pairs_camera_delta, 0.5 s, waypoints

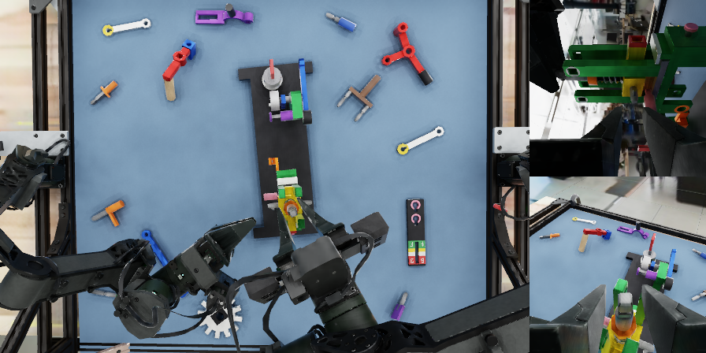R 39 48 465, -39 -78 48, 88 -47 -3, 26. L -28 77 550, 80 -59 -4, 3 -2 100, 16. Camera 697, -3 2 -100

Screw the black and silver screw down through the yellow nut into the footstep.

R: position x=+1 y=+1 z=+0 rotation rx=-1.1 ry=+1.0 rz=-34.4 grip=+1 | L: rotation rx=-0.1 ry=+0.1 rz=+0.0 grip=-1
